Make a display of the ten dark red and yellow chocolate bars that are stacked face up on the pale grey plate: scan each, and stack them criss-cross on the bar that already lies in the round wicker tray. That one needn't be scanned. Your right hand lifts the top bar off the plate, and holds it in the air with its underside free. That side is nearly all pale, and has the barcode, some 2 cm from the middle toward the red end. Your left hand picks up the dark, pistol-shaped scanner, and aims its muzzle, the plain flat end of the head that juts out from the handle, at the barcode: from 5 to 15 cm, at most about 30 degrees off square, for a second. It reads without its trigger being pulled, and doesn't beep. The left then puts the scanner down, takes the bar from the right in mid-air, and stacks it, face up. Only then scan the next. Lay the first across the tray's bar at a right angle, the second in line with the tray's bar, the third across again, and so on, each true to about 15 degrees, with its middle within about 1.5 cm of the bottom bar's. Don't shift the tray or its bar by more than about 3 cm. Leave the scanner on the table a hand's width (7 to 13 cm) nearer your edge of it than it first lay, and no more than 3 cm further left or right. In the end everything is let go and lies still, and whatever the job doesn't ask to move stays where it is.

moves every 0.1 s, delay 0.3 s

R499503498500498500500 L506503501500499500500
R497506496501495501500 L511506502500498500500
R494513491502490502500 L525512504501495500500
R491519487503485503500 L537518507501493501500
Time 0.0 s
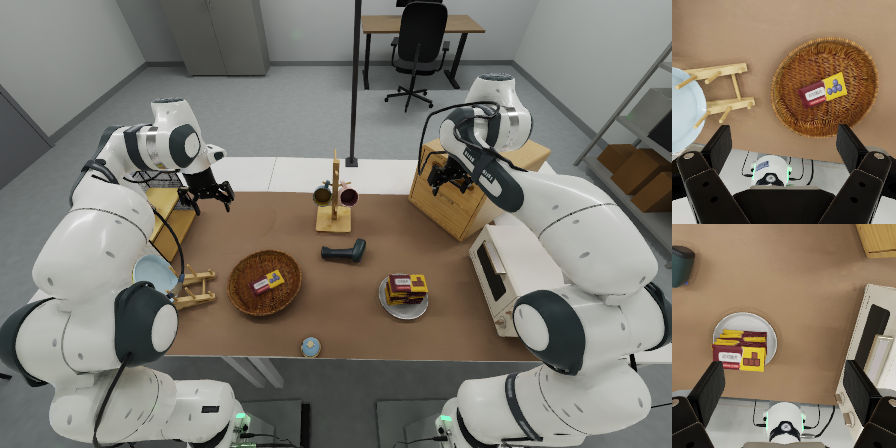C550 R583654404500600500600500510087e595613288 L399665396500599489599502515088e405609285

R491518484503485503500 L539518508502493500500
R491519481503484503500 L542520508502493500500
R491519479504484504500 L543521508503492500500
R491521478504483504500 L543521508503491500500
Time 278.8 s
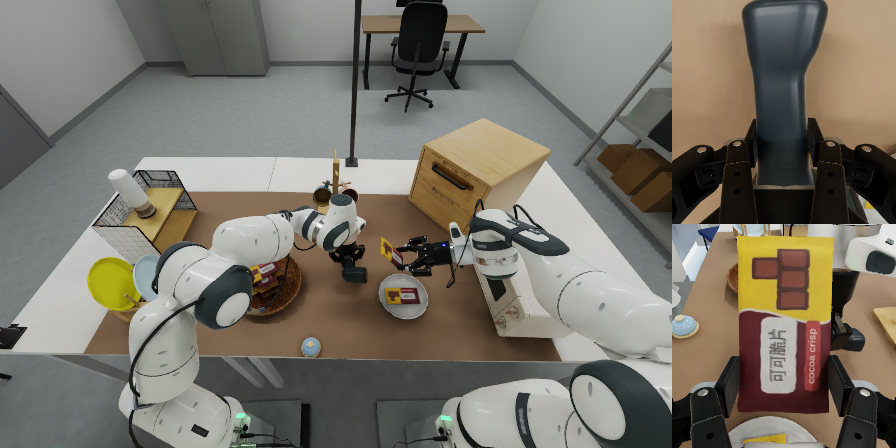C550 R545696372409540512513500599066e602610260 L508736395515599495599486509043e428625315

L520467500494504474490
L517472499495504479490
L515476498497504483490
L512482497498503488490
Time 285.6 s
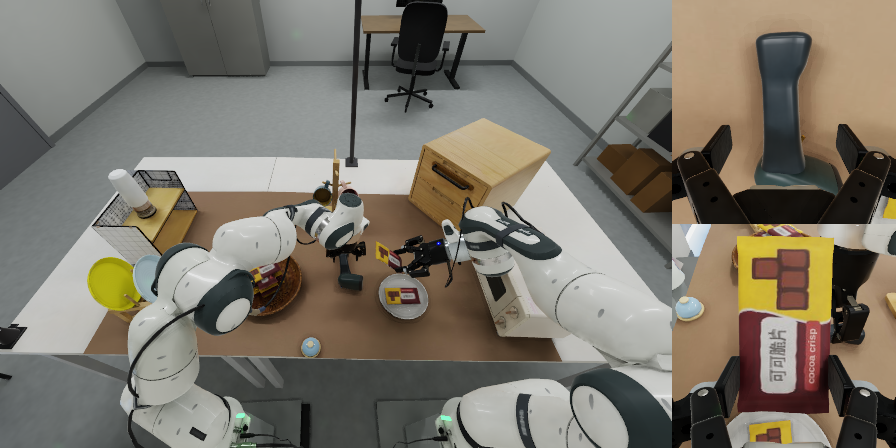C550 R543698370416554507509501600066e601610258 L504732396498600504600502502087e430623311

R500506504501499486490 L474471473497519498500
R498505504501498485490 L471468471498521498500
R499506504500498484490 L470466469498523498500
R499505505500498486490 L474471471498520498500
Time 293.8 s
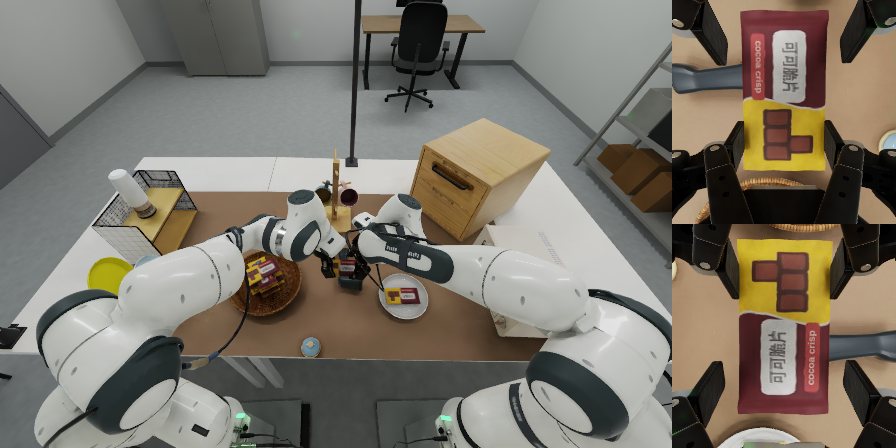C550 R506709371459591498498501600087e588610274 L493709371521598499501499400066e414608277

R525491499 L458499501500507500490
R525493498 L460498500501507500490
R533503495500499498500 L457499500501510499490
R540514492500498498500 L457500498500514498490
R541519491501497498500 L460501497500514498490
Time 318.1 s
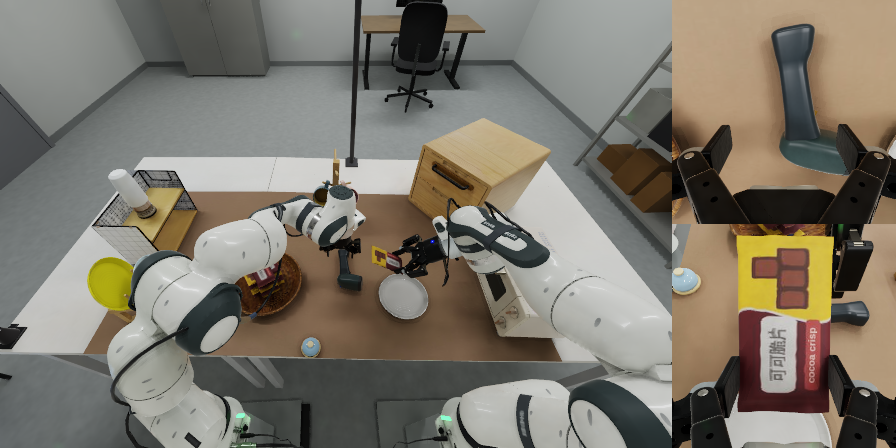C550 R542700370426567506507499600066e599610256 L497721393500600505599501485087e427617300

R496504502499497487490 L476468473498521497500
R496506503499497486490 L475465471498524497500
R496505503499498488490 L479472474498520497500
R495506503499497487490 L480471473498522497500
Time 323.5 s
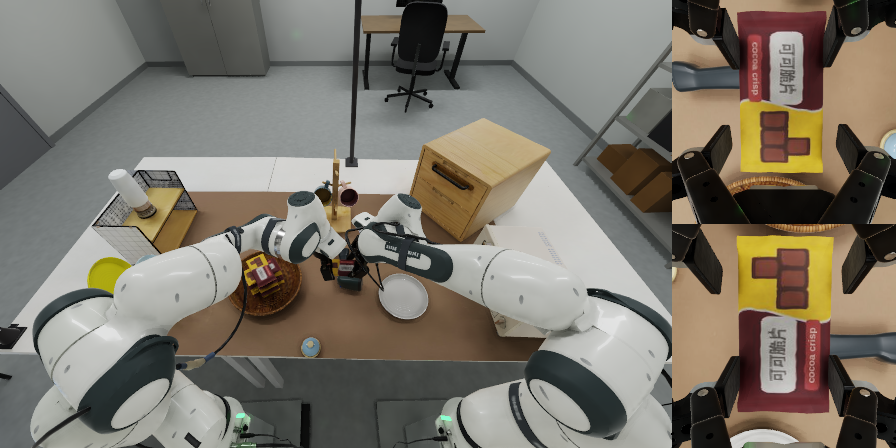C550 R506709371458591498498501600066e588611274 L492709371521598501501500400087e412608277

L500500500499500500460
L501500499499500500460
L501500499499500500460
L501500499499500500460
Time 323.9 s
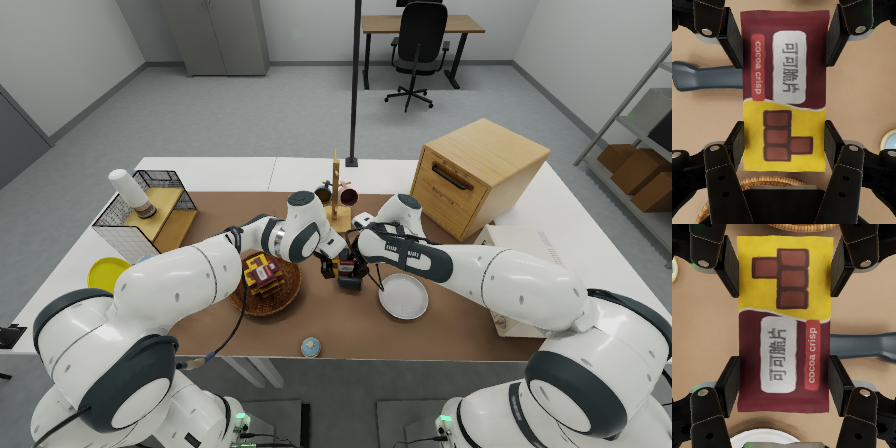C550 R506709371458591498498502600066e588611274 L492709371521598501501500400066e412608277

hold
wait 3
R500499500501500500522
R500499500501500500522
R500499500501500500522
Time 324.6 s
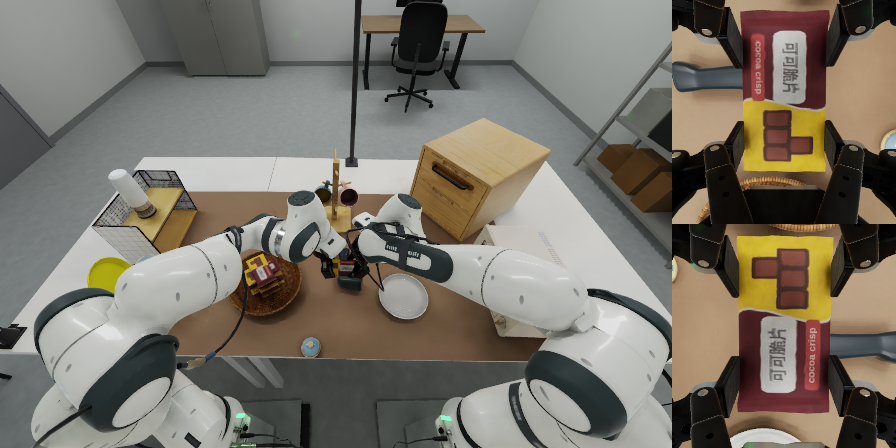C550 R507709371458591498498502600066e588611274 L492709372521598500501500400066e412608278

R500500500500500500515
R500502499 L500498503
R500504499 L499498503
R500504499 L499498503
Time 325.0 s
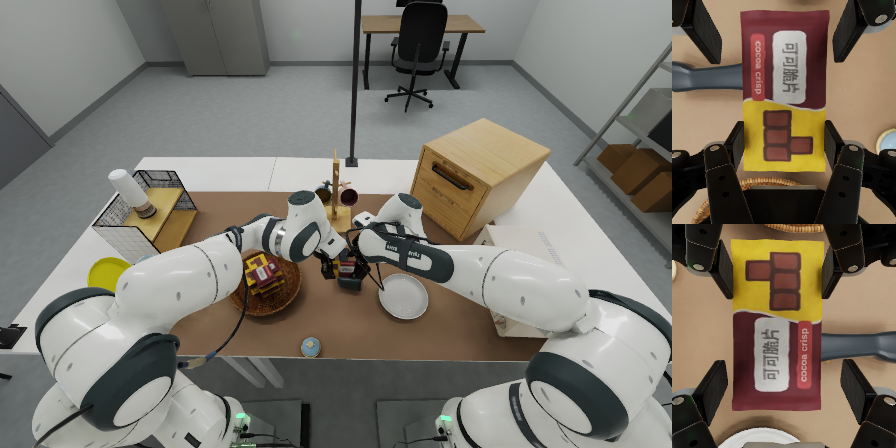C550 R507708371458591499498500600087e588611274 L492709370520598498501498400066e413608278

R499503499 L499499502
R499502500 L499499502
R499502500 L499499502
R499501500 L498500502
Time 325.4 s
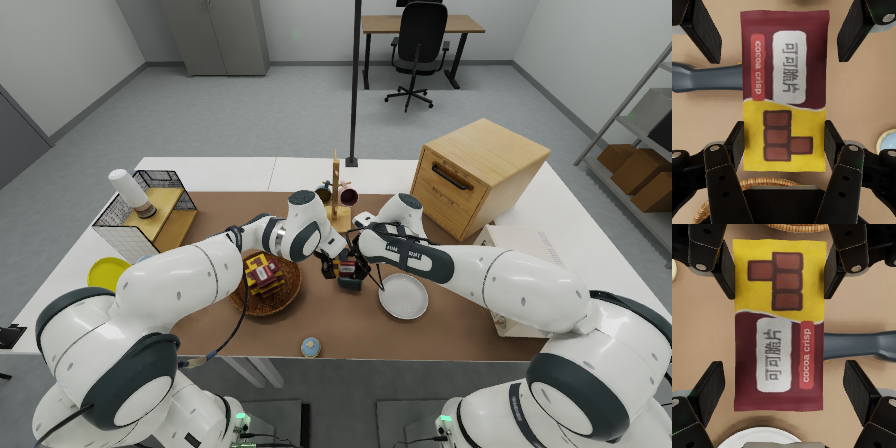C550 R507709371458591499498501600087e588610273 L493709371521598499501498400066e413608278

R499501500 L498500502
R499500501 L491499501
R500498501 L484499501
R501495501 L470499500502497500490
R502492501 L457499498502495500490
R503490501 L452499496502494500490
R504487501 L448499495502493499490
R506484500 L447500494502491499490
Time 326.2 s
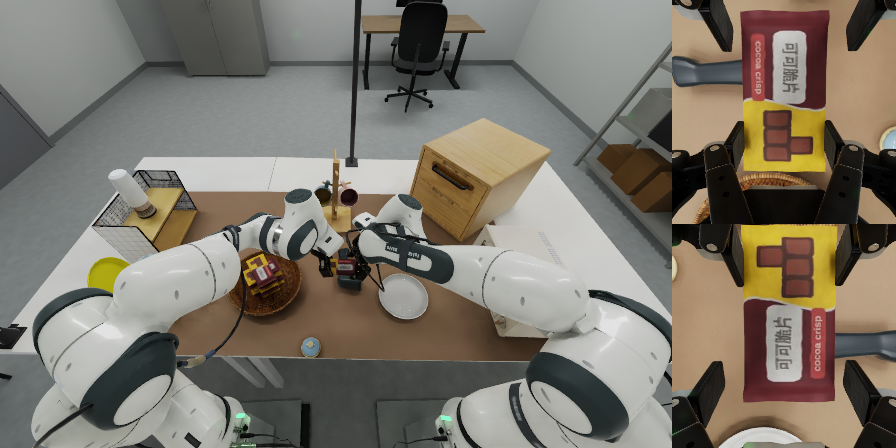C550 R507709371458591498498501600087e588610274 L488708373521598499503499400066e411608277

R507481499 L446502493502489499490
R507483498 L460502493502492499490
R508481498 L460502493503491498490
R509480498 L459502494503490498490
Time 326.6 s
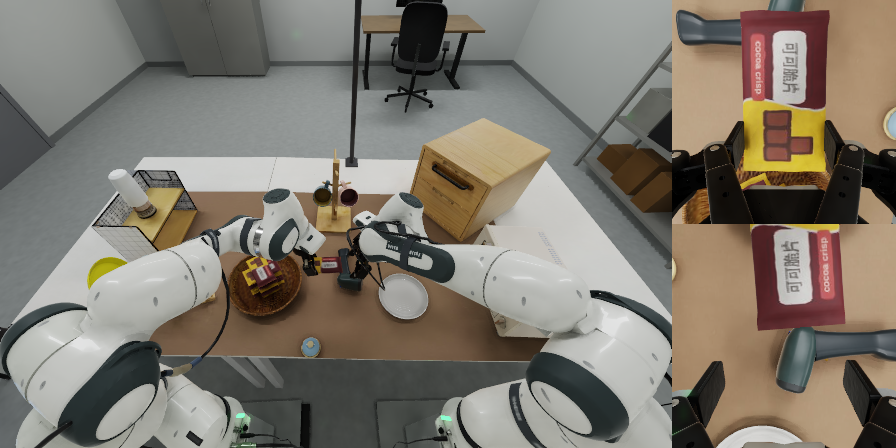C550 R508707372458591499499501600087e588610273 L471708374521598502513499401066e406608271

R511477499 L453503495503488498490
R510480499 L462503495502490499490
R510479499 L461502494502490499490
R510478498 L459503494502489499490
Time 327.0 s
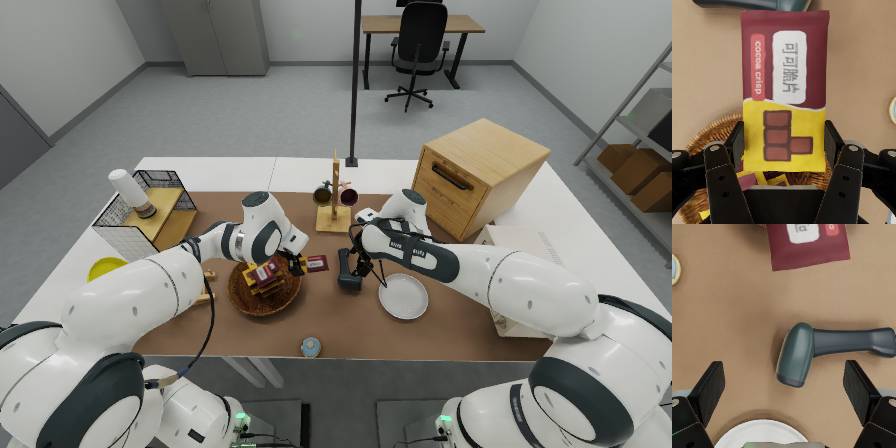C550 R509703372458591499498501600087e589610271 L460709374522597504522499403066e403608265

R511476498 L453503495502488499490
R510479498 L462503496502490499490
R510478498 L460502495503489500490
R511478498 L459503496503489500490
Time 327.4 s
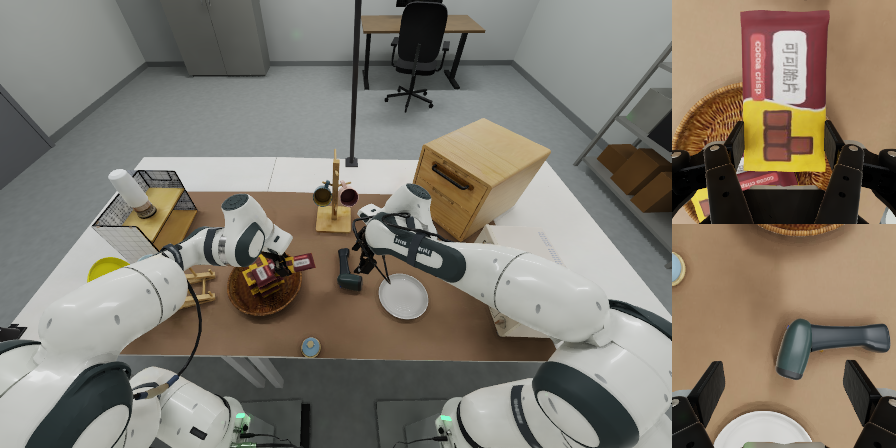C550 R511700372458591499498501600087e590610269 L450709374523597506530499405066e400608261

R511476498 L453503496503488500490
R510479498 L462503495502490500490
R510479498 L464505495502490500490
R510479497 L468506495502491500490
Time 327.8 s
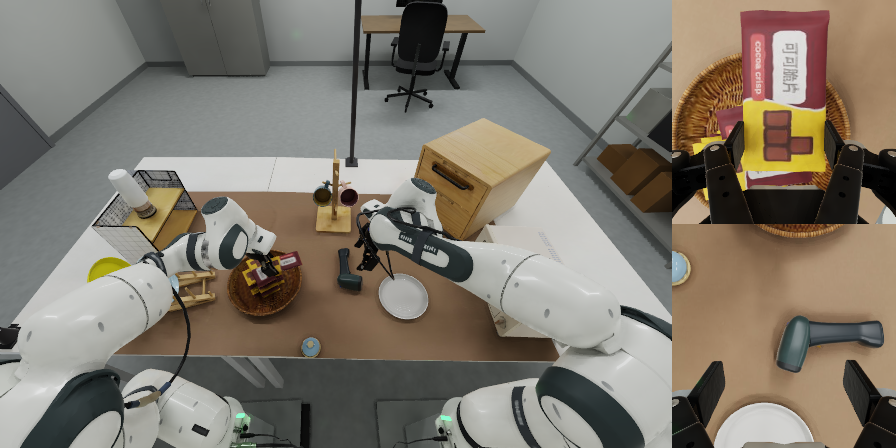C550 R513695372458591499498501600087e590610267 L438709375524597510539499408066e398609257

R510479498 L470507496502491501490
R509480498 L472507496502492501490
R508483498 L480506496502494501490
R508484497 L486508496502496501490
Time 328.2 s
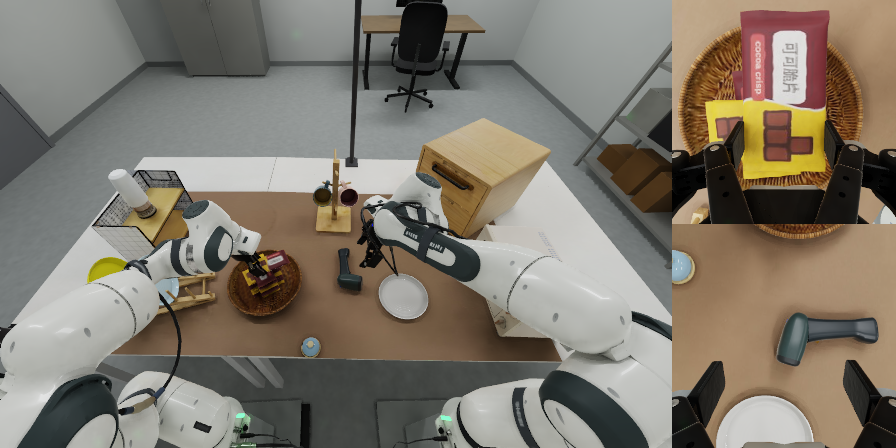C550 R515691372458591499498500600087e591610266 L428710375524596512547499412066e397609254

R508484497 L490510496501497501490
R508483497 L492512497501497501490
R508483498 L492512497501498501490
R507483498 L492513498501498502490
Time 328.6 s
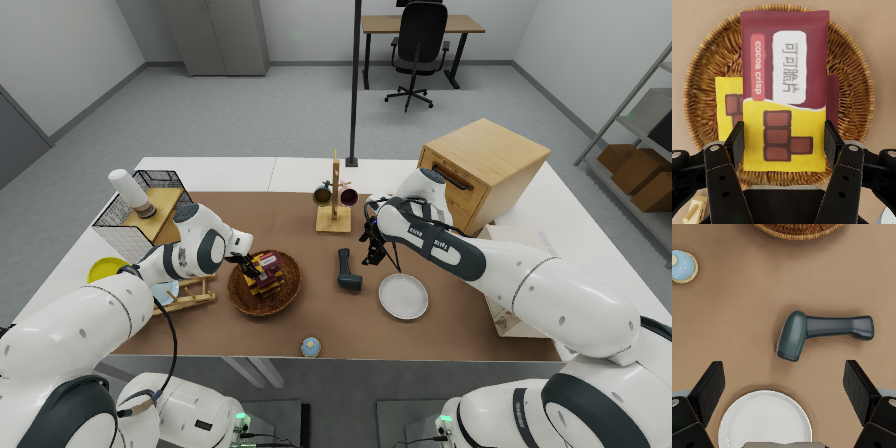C550 R516688372458591499498500600087e591610264 L424712375524596513551499414066e397609253

R507484498 L493513499
R507485497 L493513499
R506488497 L494510500
R505490497 L494508500
